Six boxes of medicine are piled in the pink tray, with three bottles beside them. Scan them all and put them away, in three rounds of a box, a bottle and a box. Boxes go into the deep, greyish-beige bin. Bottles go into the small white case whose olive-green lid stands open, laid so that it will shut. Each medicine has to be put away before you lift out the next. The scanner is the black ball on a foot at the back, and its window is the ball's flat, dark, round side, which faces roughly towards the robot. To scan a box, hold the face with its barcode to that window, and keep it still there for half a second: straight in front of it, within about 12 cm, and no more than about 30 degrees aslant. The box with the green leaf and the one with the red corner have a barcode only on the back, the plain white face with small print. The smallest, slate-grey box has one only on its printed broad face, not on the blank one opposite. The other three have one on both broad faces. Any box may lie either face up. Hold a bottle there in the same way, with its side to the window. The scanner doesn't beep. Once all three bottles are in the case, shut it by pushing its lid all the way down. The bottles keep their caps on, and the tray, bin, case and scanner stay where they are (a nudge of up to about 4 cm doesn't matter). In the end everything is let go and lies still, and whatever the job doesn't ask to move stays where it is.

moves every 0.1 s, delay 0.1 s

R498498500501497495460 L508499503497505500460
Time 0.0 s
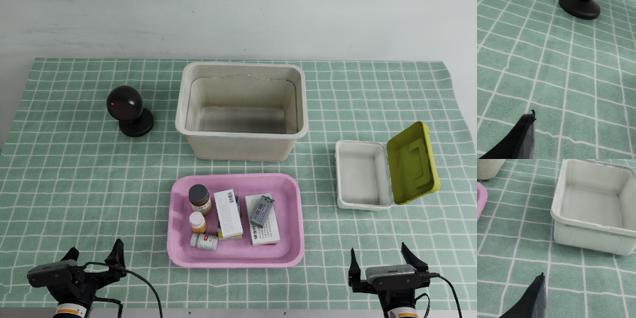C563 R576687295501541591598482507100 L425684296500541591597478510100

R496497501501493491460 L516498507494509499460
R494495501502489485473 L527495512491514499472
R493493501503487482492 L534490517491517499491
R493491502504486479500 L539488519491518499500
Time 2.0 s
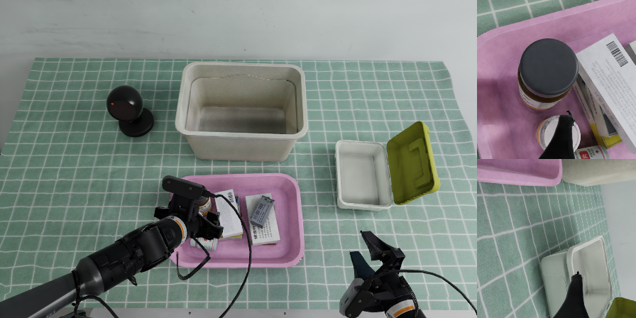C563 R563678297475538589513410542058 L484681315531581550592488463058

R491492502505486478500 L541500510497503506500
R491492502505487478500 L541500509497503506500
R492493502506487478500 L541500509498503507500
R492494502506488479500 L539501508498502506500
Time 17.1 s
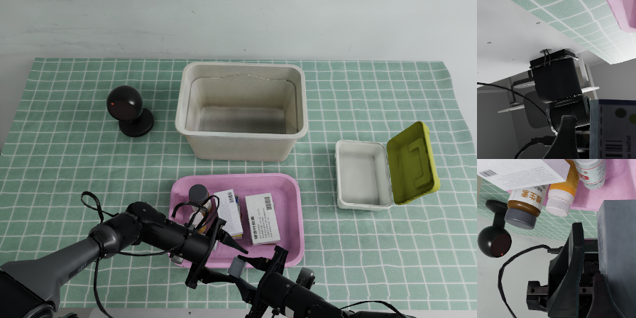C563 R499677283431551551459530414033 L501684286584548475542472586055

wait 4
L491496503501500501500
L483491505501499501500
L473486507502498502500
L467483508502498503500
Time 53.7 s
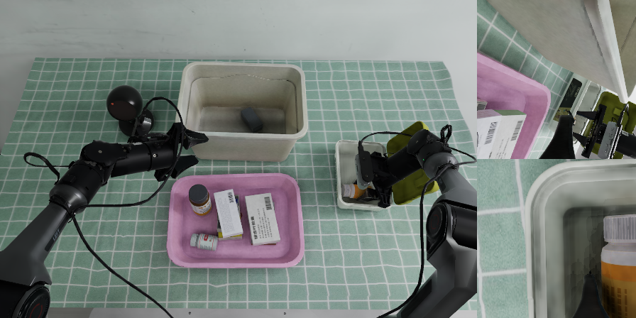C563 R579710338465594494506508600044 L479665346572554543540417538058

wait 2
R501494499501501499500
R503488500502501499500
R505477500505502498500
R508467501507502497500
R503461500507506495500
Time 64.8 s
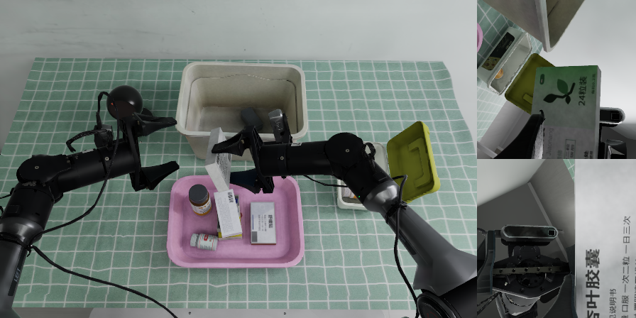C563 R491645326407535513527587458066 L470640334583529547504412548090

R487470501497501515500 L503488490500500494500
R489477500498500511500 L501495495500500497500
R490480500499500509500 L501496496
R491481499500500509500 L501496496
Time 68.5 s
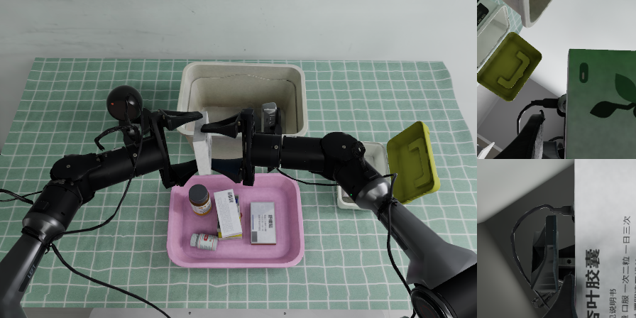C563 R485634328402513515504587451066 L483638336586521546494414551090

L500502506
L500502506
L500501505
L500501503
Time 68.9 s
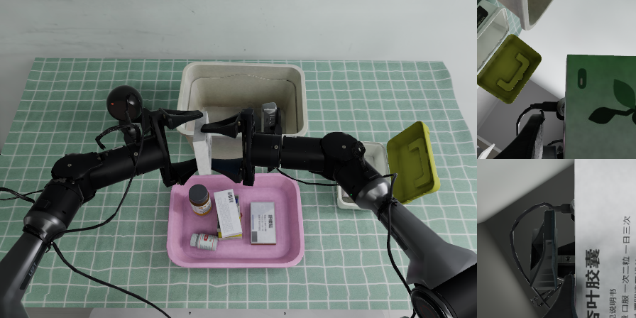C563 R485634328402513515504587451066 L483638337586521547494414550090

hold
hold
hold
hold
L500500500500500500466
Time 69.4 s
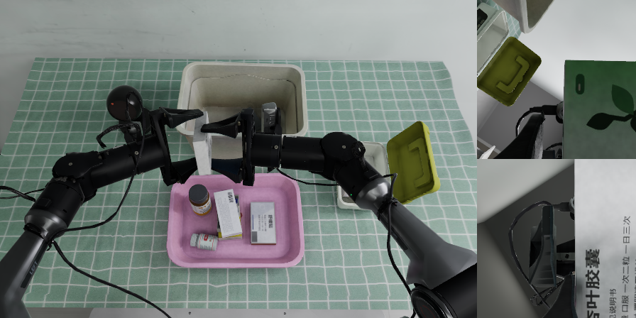C563 R485634328402513515504587451066 L483639338586521547494414550090

L500500500500500500466
L500500500500500500479
hold
hold
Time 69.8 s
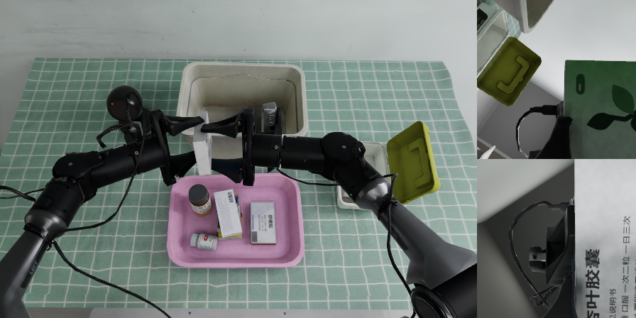C563 R485634328402513515504587451066 L483639338586521547494413550060

hold
L500500500500500500506
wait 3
R500500500500500500523
R500500500500500500523
R500500500500500500513
hold
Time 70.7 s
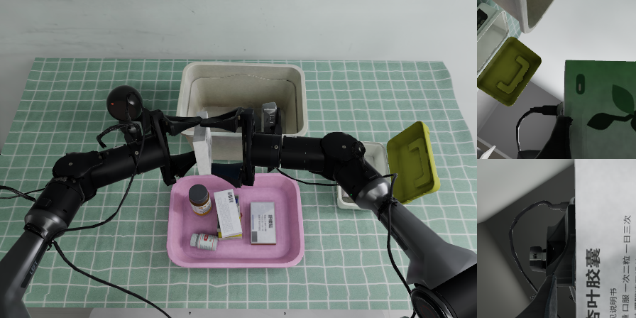C563 R485634328402513515504587451088 L483639338586521547494413550060

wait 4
R509499499
R519498498
R530497497 L493504503500496503500
R538497498 L486509507500491506500
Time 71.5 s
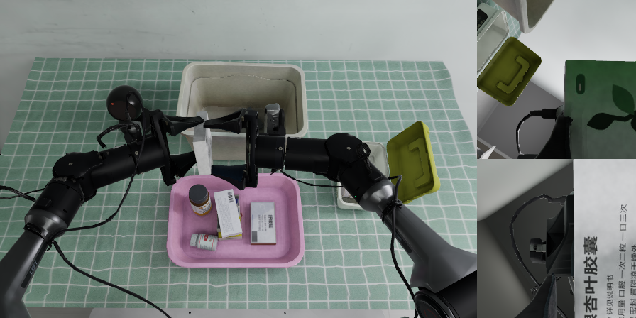C563 R487633327402512515503587451088 L483639338585521547494413550061

R538507496504500496500 L477515511499486509500
R535517493507500493500 L471518511499483511500
R527530492512501490500 L467520511499481512500
R520538493515501489500 L465520512499480513500
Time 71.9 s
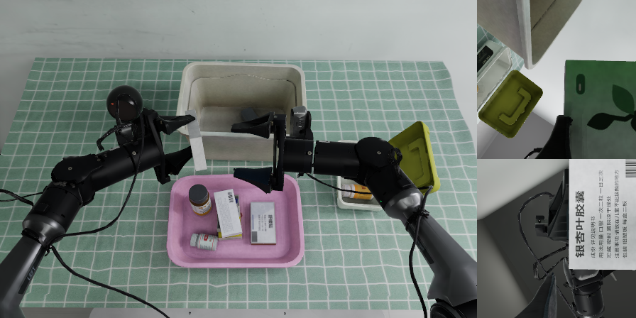C563 R499635325402514515506589455088 L477643342575529559495413550061

R513543494517501488500 L464520512499479513500
R510544496518502487500 L464520512500479513500
R509545498519502487500 L463521512500479512500
R507545498519502486500 L463521512501480512500
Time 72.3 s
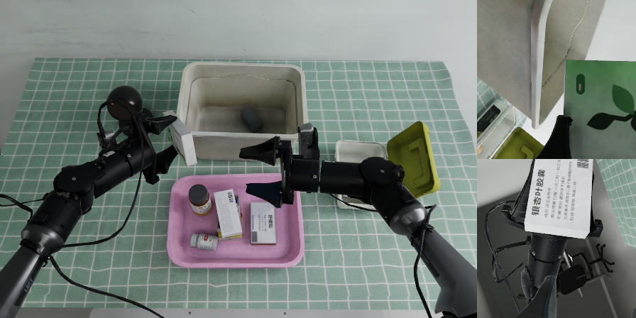C563 R503647321404522518516594470088 L466650346556539573496413550061

R505545497518502486500 L463519511502480511500
R503544497518502486500 L463518511503481511500
R503541498517501487500 L463519512503481510500
R504538498516501488500 L463520512503481510500
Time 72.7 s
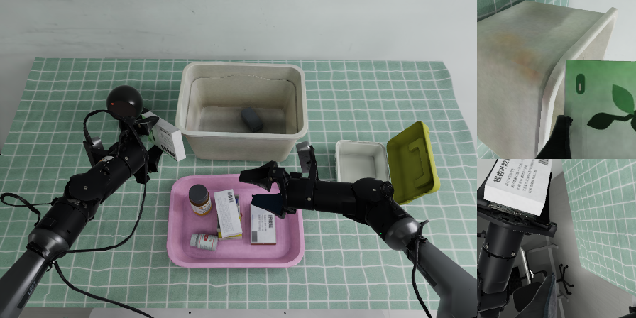C563 R504662319408533524531594488088 L455656350534543584496412547061

R504525500511501491500 L463523513503482510500
R503514502506501495500 L463525512503482510500
R502506504503501497500 L464524512505484510500
R501504503 L465523512506485511500
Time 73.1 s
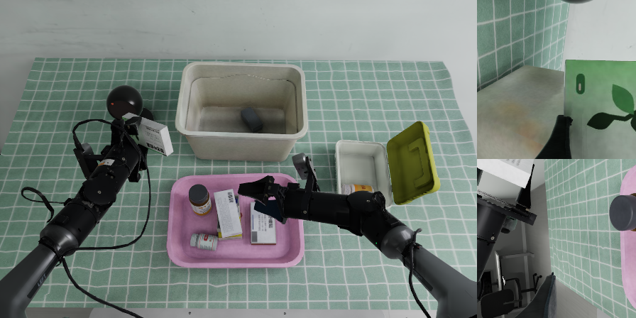C563 R505669318411537527538592499088 L443664355511543590495410544060

R501504503 L466521512506486510500
R501504503 L466520512507486510500
R501503502 L465520511507486509500
R501502502 L465519510508487509500
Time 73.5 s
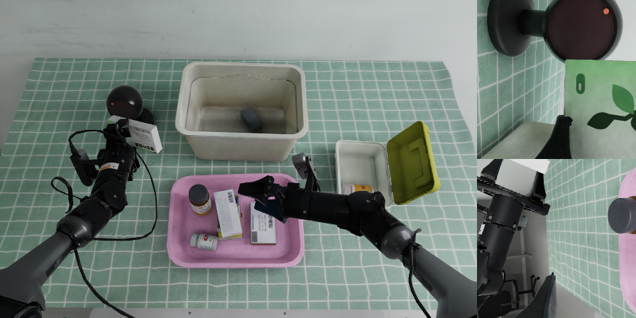C563 R505669318412538528539592500088 L433671359493538592498408538061

R501502501 L474512507506491506500
L477510506506492506500
L479509505505493505500
L478510505505493505500
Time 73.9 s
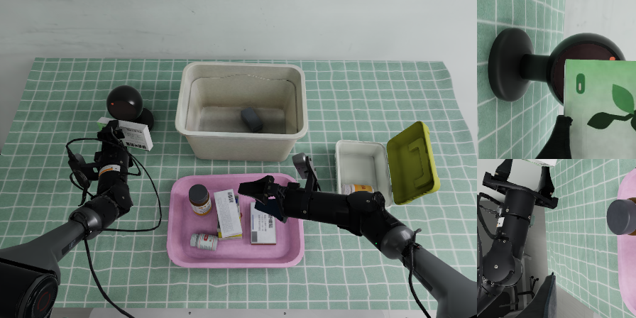C563 R505669318412538528539592500088 L425677362480532593500405533061

L482508503504495504500
L485506502504496504500
L487505502504496504500
L489504501503497504500
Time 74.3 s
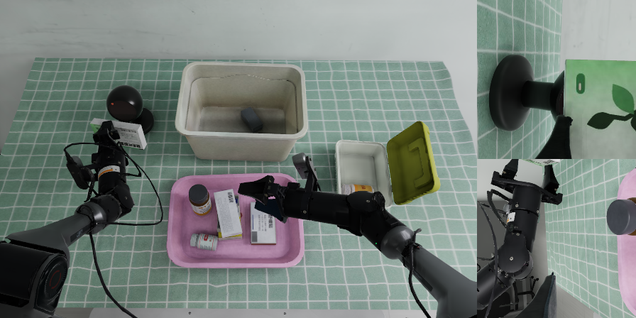C563 R505669318412538528539592500088 L420680364473528592501404529061

L489504501503497503500
L490503501503497503500
L490503501503497503500
L491502501503498503500
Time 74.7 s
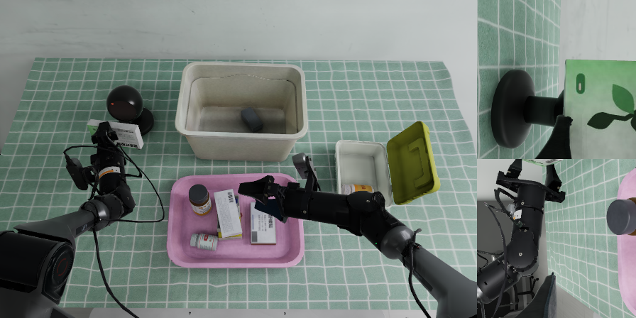C563 R505669318412538528539592500088 L418682364469525592502404527061

L493500501502499502500
L495498500
L497497500
L498497500
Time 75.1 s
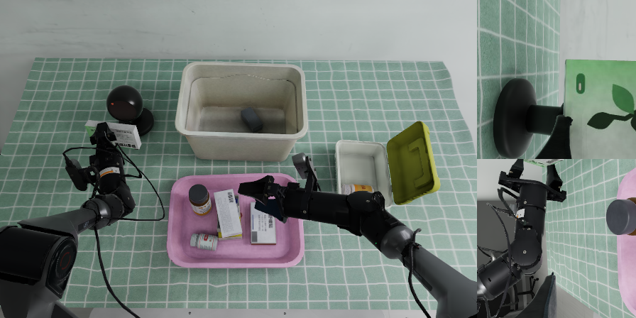C563 R505669318412538528539592499088 L416683365467524591503404527061

L498498500
L498498500
L498498500
hold
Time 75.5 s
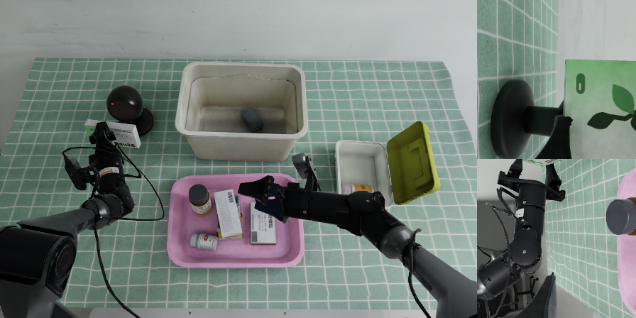C563 R505669318412538528540592500088 L416682365468523592504403526061

hold
hold
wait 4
R500500500500500501495 L507493503499504502500
R500500500500500501495 L514486506497508504500
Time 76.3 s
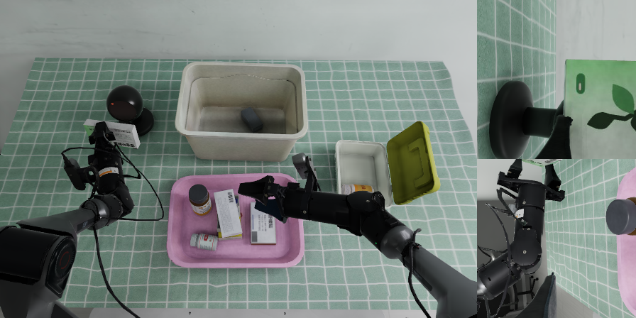C563 R505669318412538528540592500087 L416682365468523592504403526061

R499500499500500500490 L522478510495513506500
R499499500499500501490 L528469513494516507500
R499499500499501501493 L531465514494518508500
L533464514494519509500
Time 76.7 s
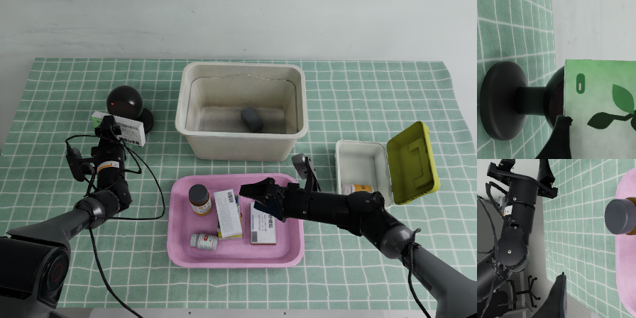C563 R505670318412538528540592500075 L422677367478527594513406530060

R498501499500499495500 L533465513494519509500
R497503499500497490500 L533465512494519509500
R496504500502495483500 L534464512494520509500
R495504501503493479500 L534464511494520510500
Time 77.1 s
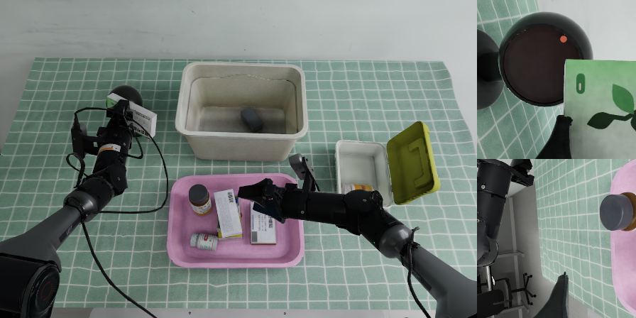C563 R505671317414544525545589499073 L432668372495532595528410532060

R495506501504493477500 L535465511495520510500
R495508501504494476500 L535467510495520510500
R495509502505494476500 L538470511496521510500
R495508503505495476500 L540474511496521511500
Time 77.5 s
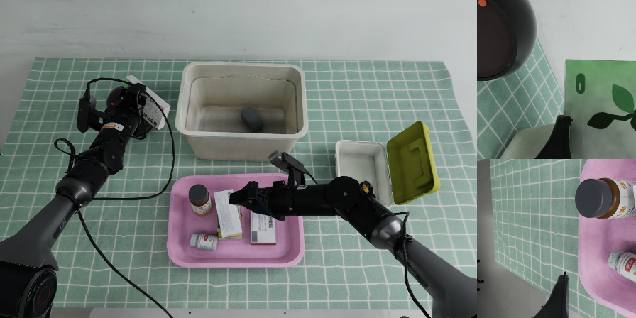C563 R502673315425563517565576506073 L442658377511538592544415530060

R495507503506495476500 L542483513497521512500
R495506502506496476500 L546492513497521513500
R495506501506496476500 L547498513497520513500
R495506501506496476500 L547501512498520514500
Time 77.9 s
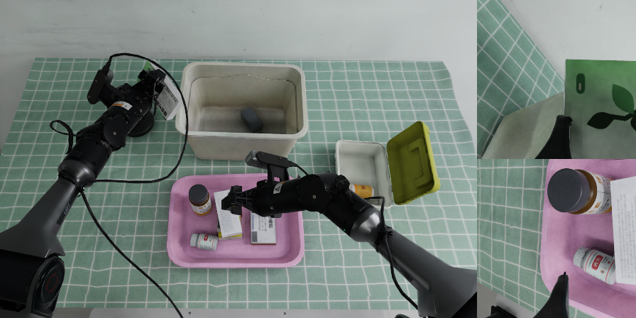C563 R500676315443581515582555515073 L454653382524542587560423521060

R495506502507497477500 L544504510498520516500
R495505502507497477500 L542507508499520517500
R495505501508498477500 L539509506499520518500
R494504501509499477500 L536510505499520518500
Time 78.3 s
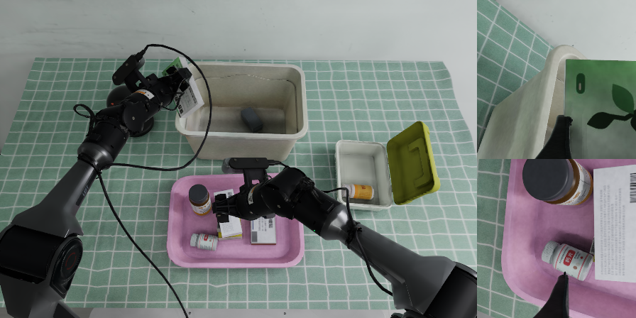C563 R498679313466593516593530522073 L466655386534549580575434508060

R495503501509499478500 L534511504499520519500
R495502502509500479500 L533511503499520519500
R497500503507500487500 L532511501499519518500
R499497504505501494500 L531511501499519518500
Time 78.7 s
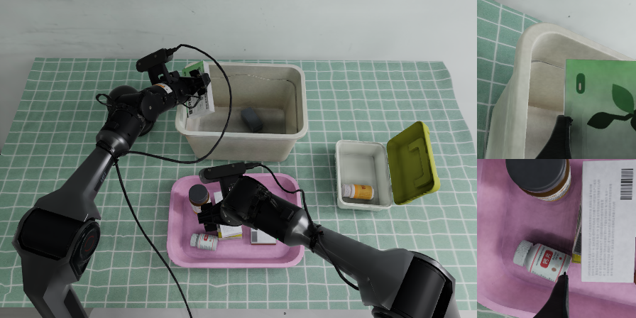C563 R497682312490597521596504526073 L476660389539557572587451492060

R499495504503501499500 L530513500500519518500
R499494505 L530514500500519518500
R498495505 L529516500500519518500
R498495505 L529517500500519519500
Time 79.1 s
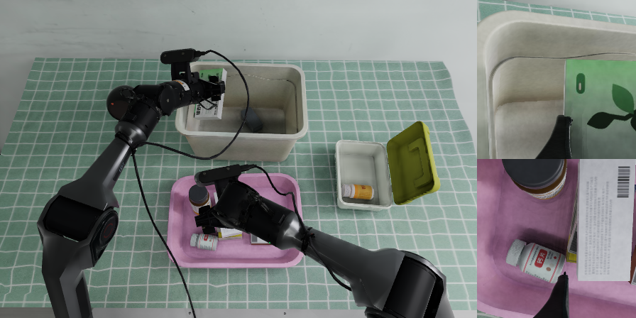C563 R497682312493597523597500526073 L485666391540565565591469474060

R499496505 L527520499500519519500
R499498503 L526522499500519518500
L523527499499520517500
L520531499499520517500
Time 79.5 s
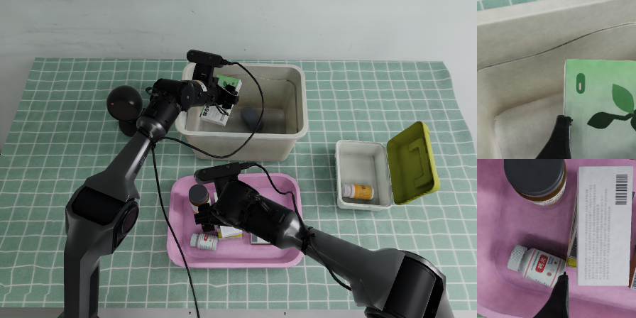C563 R496681313493597524597500526073 L492675392538573557589488456060

L515533497498520515500
L511534496498519513500
L506532494497517511500
L503529493496515509500
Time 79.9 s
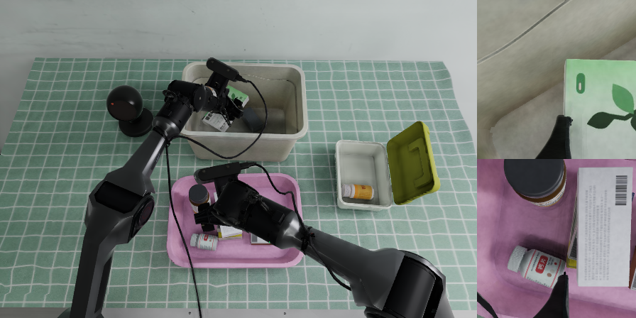C563 R496681313493597525597500526073 L495688393536580548579501439060

L501526491495513506500
L500524490495512504500
L498521491495509503500
L497519491495507502500
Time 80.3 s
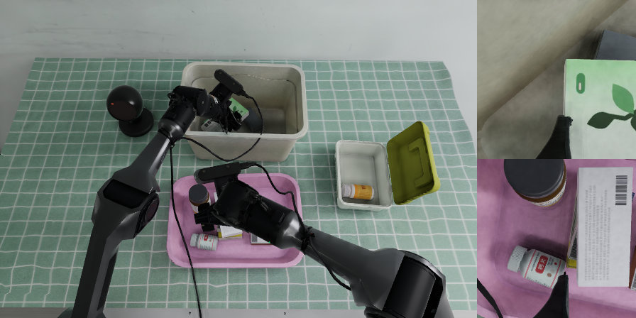C563 R496681313493597525597500526073 L495698391535585540569505428060

L499515490495505501500
L501513491495503501500
L502510493496502500500
L503509494496502500500
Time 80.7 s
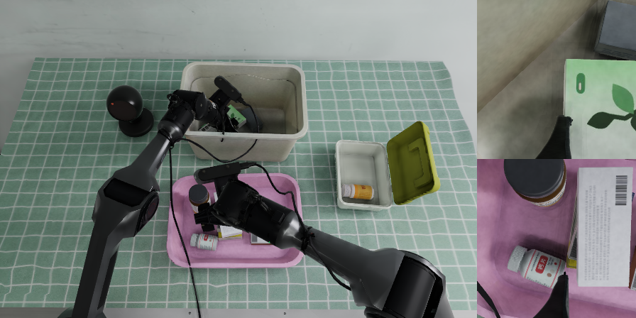C563 R496681313493597525597500526073 L494704390534587536566505425060

L503507494496502500500
L503506495496502500500
L503504496497501499500
L503502497497501499500
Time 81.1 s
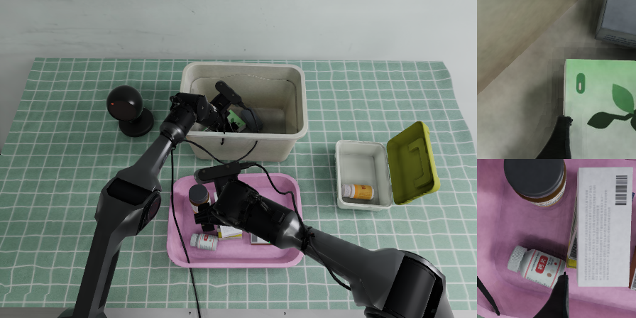C563 R496681313493597525597500526073 L493709389533588533565503424060

L503500497
L503498497
L503496496
L504494497
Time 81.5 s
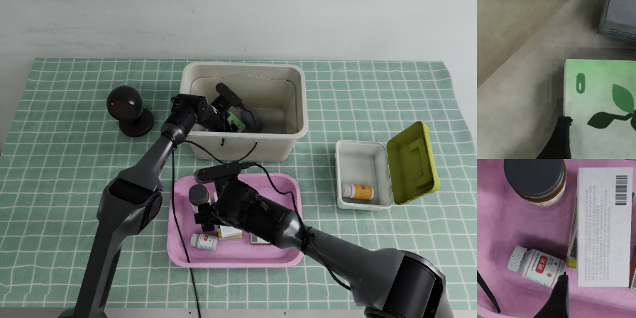C563 R496681313493597525597500526073 L493711389533589532565503424060

L504494497
L503494497
L503494496
L503495497
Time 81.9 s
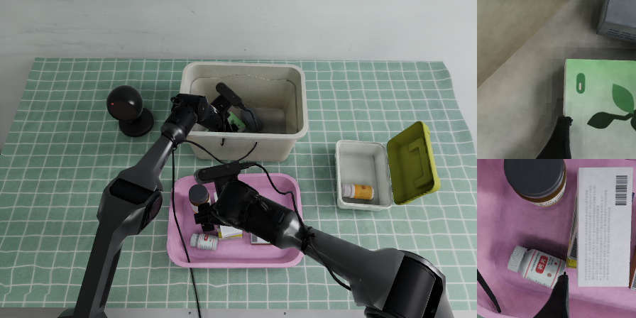C563 R496681313493597525597500526073 L493711389533589531565502424060

L503495498
L502495499
L501496500
L501496500
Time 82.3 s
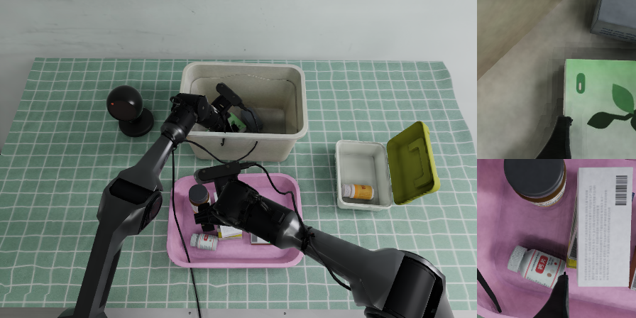C563 R496681313493597525597500526073 L494710388534589530565500424060

L501496500
L500497501
L500497501
L500498500
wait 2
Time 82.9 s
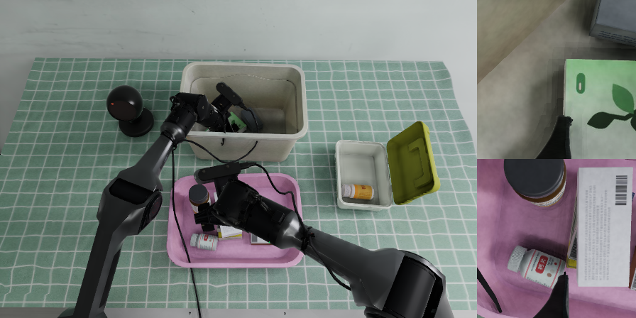C563 R496681313493597525597500526073 L494709388534589530565501424060

hold
L500503499
L500503500
hold
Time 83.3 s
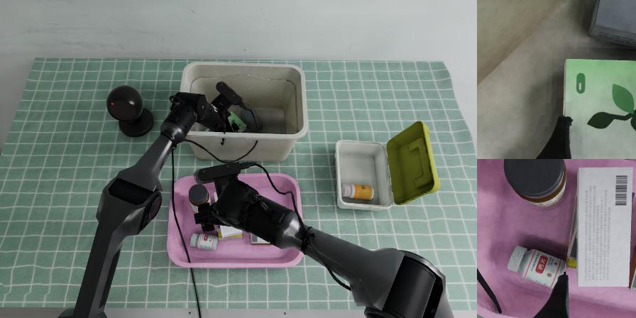C563 R496681313493597525597500526073 L494709388534589530565501424060

hold
R500505501 L500501500500500500523
R500511502 L500501500500500500523
R499518502500501499500 L500497500501500500513
R501524502 L500492500
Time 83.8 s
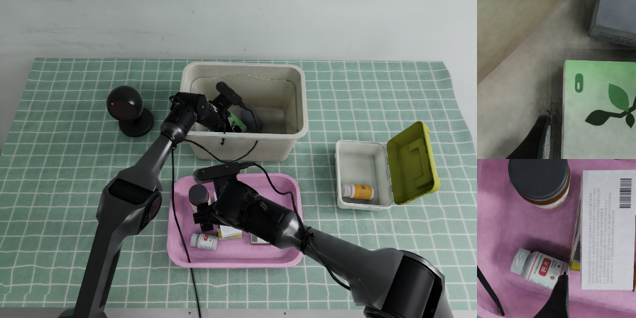C563 R495682314492596525597501526073 L494709388534589530565501424082

R502527503499502498500 L501484501503500499500
R502527503 L501477501504500498500
R502527504 L503473503504498497500
R503526504 L506471505505497495500
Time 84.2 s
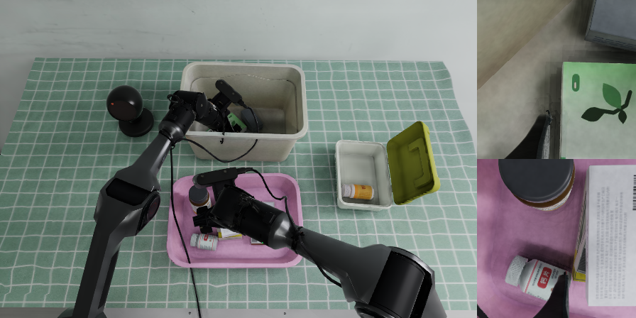C563 R495689314493597525597500525073 L494705388535588532565501424082

R504523504 L509470506504495494500
R504520503 L511467507503493492500
R504516503 L510464506502491490500
R504514503 L510463501500491489500
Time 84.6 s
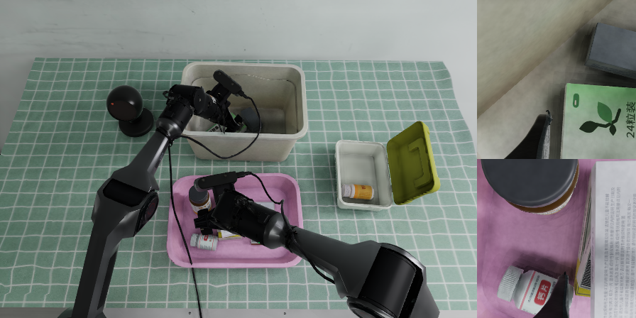C563 R494696315493597525597500525073 L495697390538585537569500428082

R505513502 L509462495497491487500
R505513502 L508460491495490486500
R505510501 L504459487492489484500
R505507501 L500460483490489483500
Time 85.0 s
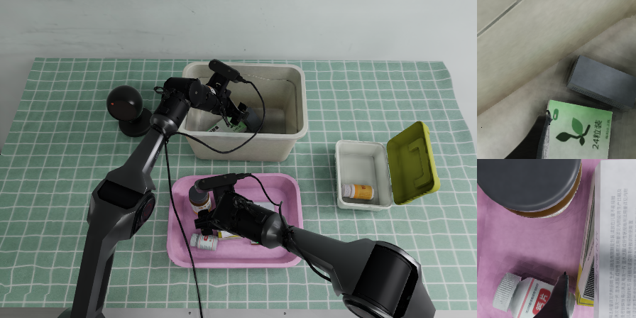C563 R494699316493597525597500525073 L498685389545580539576489436082

R505505500 L495465481488489483500
R506504500 L491468481488489483500
R506504500 L489470482487489483500
R506504500 L489471482487489482500
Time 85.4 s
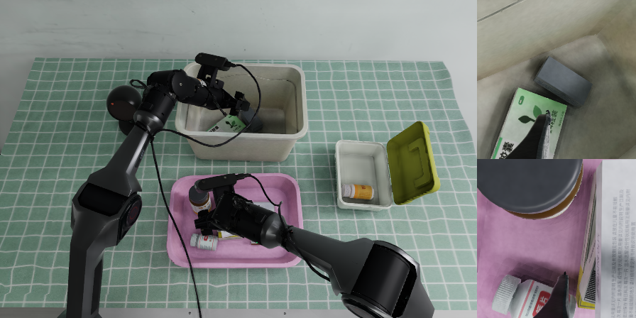C563 R494700316493597525597500525073 L497673384555575537579467448082

R504503500 L488472481487489482500
R502501500 L488472481488489482500
L488473482488489482500
L488473483489489483500
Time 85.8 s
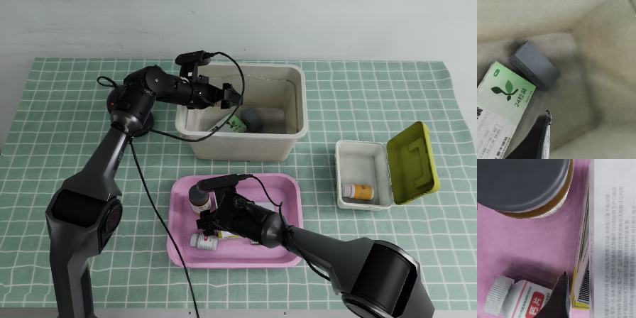C563 R495700316494597525597500524073 L493664378564568534576446464082

L492481489492492488500
L493483491493492489500
L493484492494493490500
L492485492494493490500
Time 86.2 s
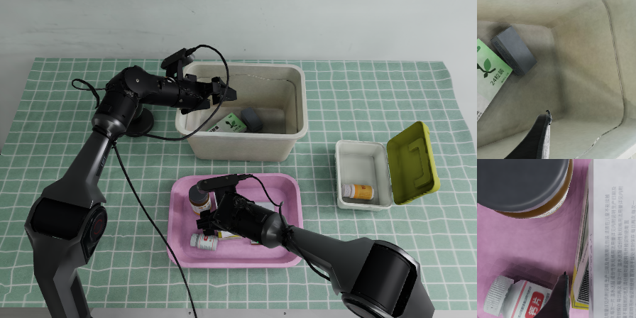C563 R495700316494597525597500524073 L490657374570563534571433478082

L493487495496494492500
L494489496496494493500
L495490497497495494500
L495491497497495494500
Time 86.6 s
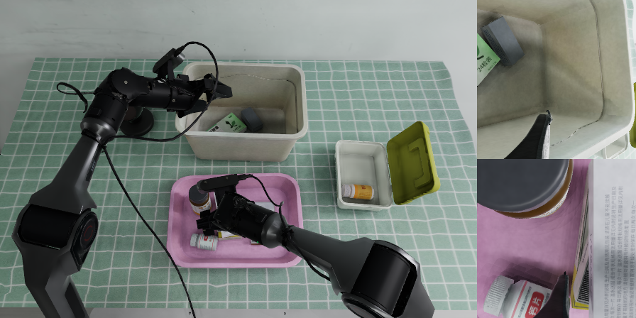C563 R495700316494597525597500524073 L488654372573558535566426486082

L495491497497496494500
L495491497497496494500
L495492497497496495500
L497494498498497497500
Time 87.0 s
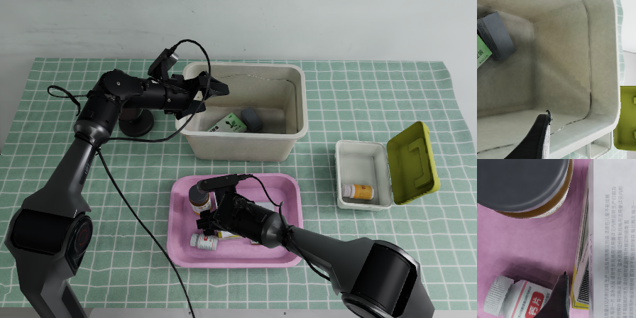C563 R495700316494597525597500524073 L487651370575555536562422491082

L498496499499498498500
L499498500
L498499501
L498499501
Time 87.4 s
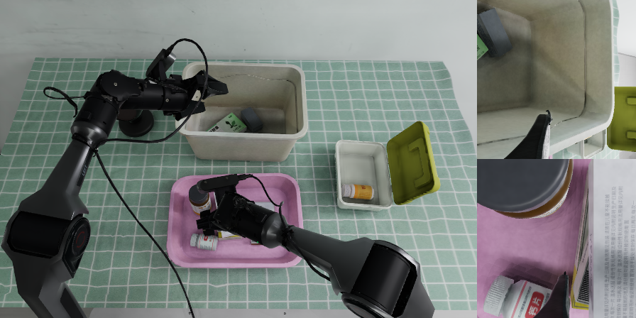C563 R495700316494597525597500524073 L487650370576554536560421493082

L498498501
L499499501
hold
hold
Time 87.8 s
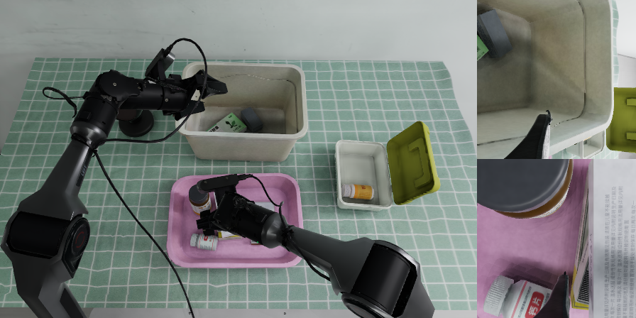C563 R495700316494597525597500524073 L486650370576554536560420493082

hold
hold
R500500500500501500464
R500500500500501500464
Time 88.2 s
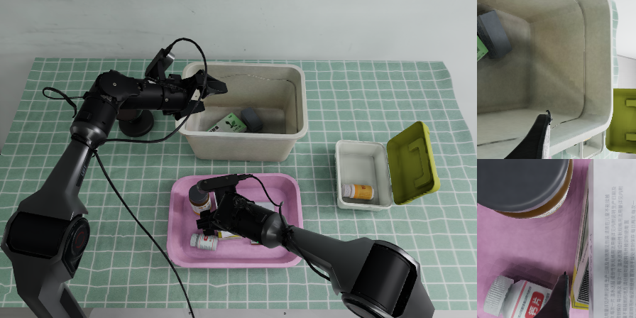C563 R495700316494597525597500524066 L486650370576554537560420493082

R501500500500501500479
R500500500500500500491
R500500500500500500491
R500500500500500500491
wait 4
R500491500500500500505 L500500500500500500495
R501481500 L500500500500500500495
